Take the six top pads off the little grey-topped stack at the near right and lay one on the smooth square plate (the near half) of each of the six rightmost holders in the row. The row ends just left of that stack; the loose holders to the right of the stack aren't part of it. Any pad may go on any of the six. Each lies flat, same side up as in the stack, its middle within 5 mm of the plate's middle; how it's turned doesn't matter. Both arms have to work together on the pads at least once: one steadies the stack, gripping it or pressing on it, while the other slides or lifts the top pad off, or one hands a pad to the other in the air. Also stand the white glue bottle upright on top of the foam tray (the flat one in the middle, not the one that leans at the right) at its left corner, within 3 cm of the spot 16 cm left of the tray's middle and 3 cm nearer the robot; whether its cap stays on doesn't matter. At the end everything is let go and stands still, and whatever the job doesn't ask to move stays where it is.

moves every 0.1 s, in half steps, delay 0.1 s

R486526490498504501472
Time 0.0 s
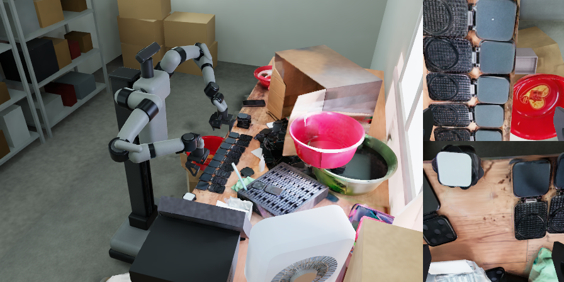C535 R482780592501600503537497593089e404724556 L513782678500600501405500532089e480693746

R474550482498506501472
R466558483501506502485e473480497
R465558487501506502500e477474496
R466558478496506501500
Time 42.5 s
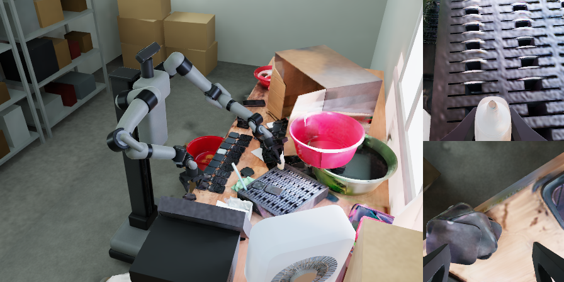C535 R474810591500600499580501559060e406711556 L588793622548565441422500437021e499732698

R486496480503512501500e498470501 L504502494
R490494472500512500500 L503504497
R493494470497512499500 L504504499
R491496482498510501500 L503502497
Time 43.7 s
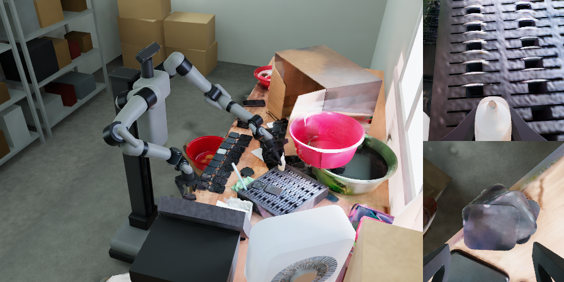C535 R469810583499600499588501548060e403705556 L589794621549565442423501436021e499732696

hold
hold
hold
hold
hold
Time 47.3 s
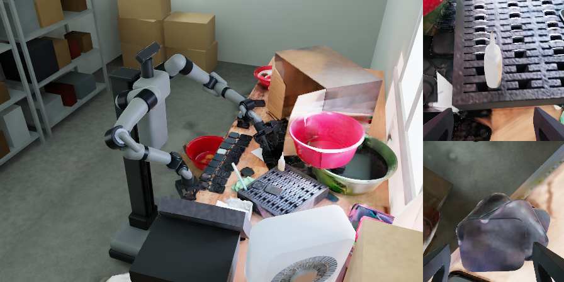C535 R469816583499600500592501540060e404709556 L576778636549563440423500436059e495728724

R499504503 L495506504
L497506503
hold
hold
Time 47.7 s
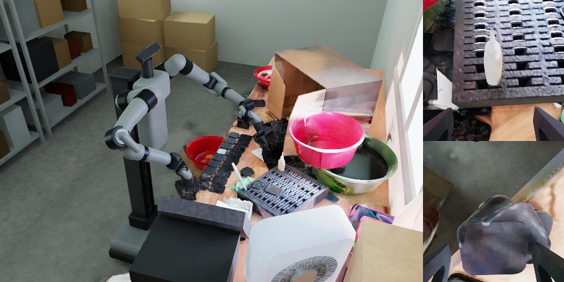C535 R469817583499600500592501540060e404710556 L576779637549564440423500436059e495728724

hold
hold
R500500500499500498483
R500500500500500500483
R500498500500500500492
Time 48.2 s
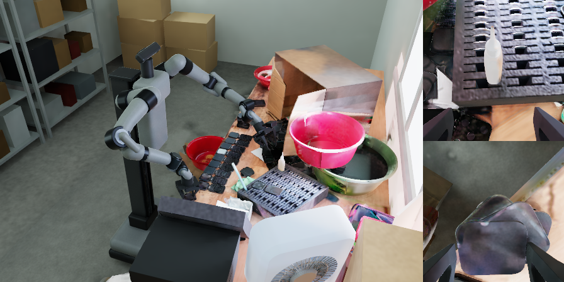C535 R469817583500600500592500540051e404710556 L576779637549564441423500436059e495728724

hold
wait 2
R500486500500500500506
R501472502
R507472508500496500500
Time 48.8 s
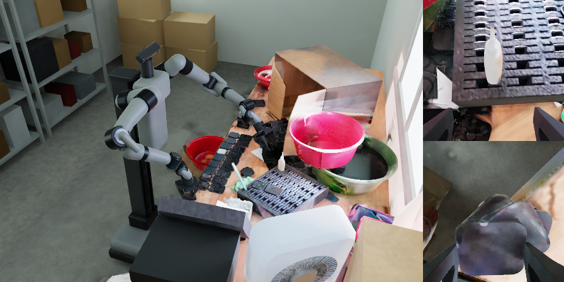C535 R469816583500600500591500540047e404709556 L576779637549564441423500436059e495728724

R509480514498494501500
R516492539498484501500
R530494564500474500500
R533496567502474499500
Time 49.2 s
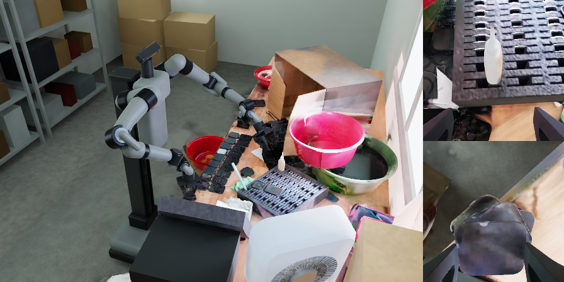C535 R471813587499600499589501546047e405710556 L576779637549564441423500436059e495728724

R532496565502476499500
R532496565500474500500
R531496563502474499500
R533498560499476498500
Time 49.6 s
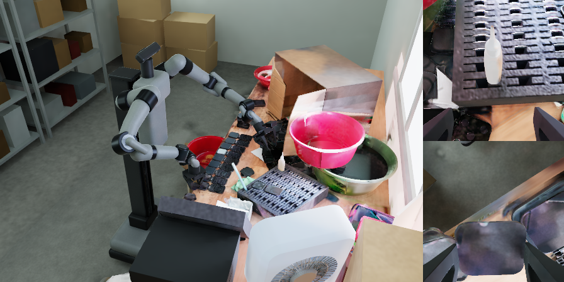C535 R477812601500600501579500561047e411718557 L576779637549564441423500436059e495728724

R533500560497474499500
R529498562500474500500e543530514
R531496561500476500500e545528518
R536496557499474498500
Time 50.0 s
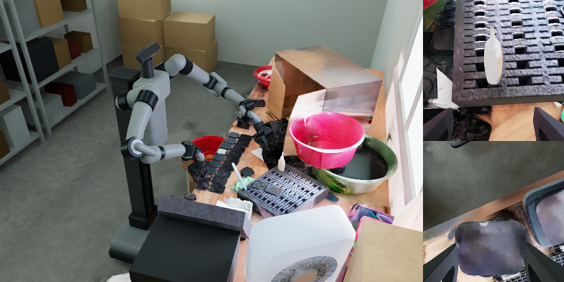C535 R482813612499600501569500572047e417725560 L576779637549564441423500436059e495728724

R535496560501476497500
R533496560499474498500
R533498562497472499500
R533496560499476498500
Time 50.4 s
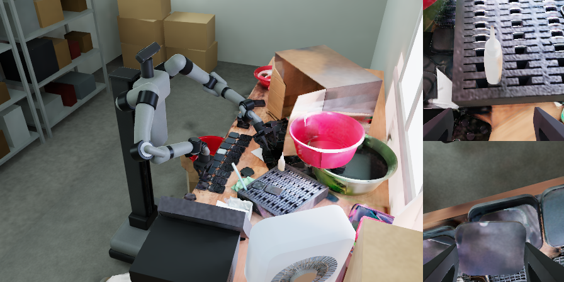C535 R489813624499600501554500584047e426732565 L576779637549564441423500436059e495728724

R528494554499478498500
R522498543497480499500
R519500536497482499500
R517498530499486498500
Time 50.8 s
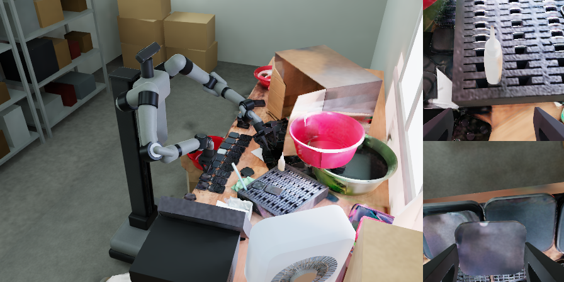C535 R493813634500600501543499590047e434736570 L576779637549564441423500436059e495728724

R512498517497492499500
R508504510497494499500e521492510
R506510506498494501500e520492508
R509508507
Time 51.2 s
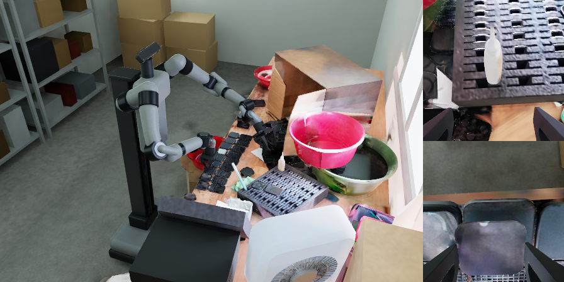C535 R495814638499600500537500593047e438737573 L576779637549564441423500436059e495728724

R509504507
R505504507
R503508503
R503510501
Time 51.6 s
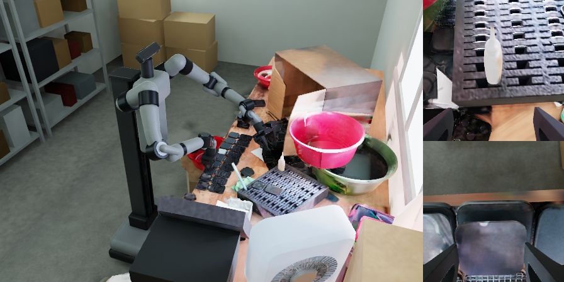C535 R496815639499600500536501593047e440737574 L576779637549564441423500436059e495728724

R501510504
R501510504
R501506504
R499502504e506494500
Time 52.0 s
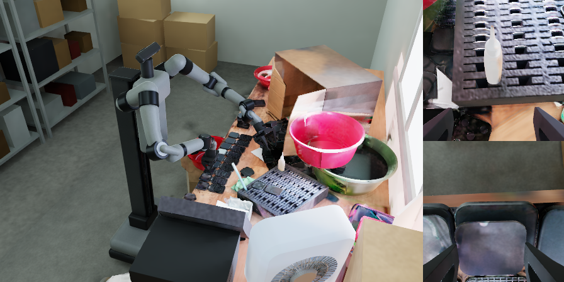C535 R496817639499600500536501593047e440738574 L576779637549564441423500436059e495728724

R499500504e506492500
R503500501
R507498502
R505498502
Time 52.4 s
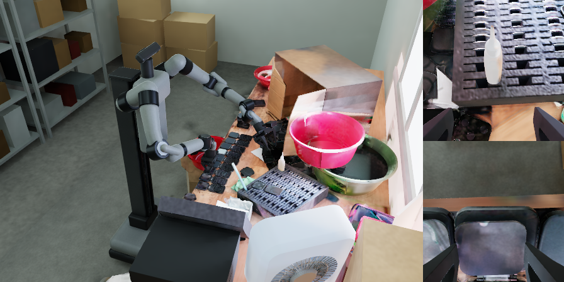C535 R495818639499600500535501594047e440737574 L576779637549564441423500436059e495728724

R503498503
hold
hold
hold
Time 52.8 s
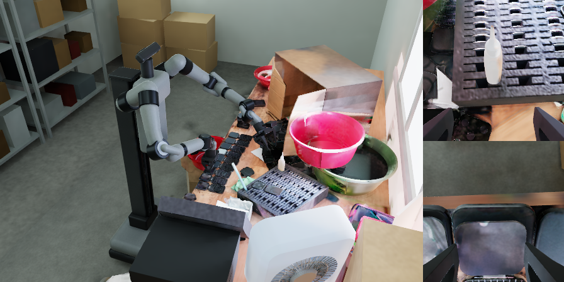C535 R496817639500600500535500594047e440737574 L576779637549564441423500436059e495728724

hold
R500500500500498500514
R500500500500498500514
R500500500500500500509
hold
